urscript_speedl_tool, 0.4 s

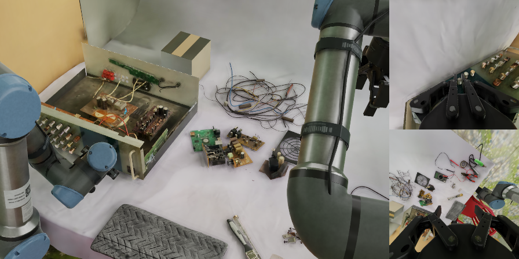R 370 794 956, -18 98 -1, 4 0 -100, 87. L -296 1259 1214, -19 76 63, -75 -52 40, 13. Camera 1307, 0 68 74, 100 0 0

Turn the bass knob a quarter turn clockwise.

speedl(in_tool([0.000, 0.000, 0.000, 0.00, 0.00, 0.00]), a=5) # right
rq_move(1) # right
speedl(in_tool([0.000, 0.002, -0.002, 0.02, 0.01, 0.01]), a=5) # left
rq_move(173) # left
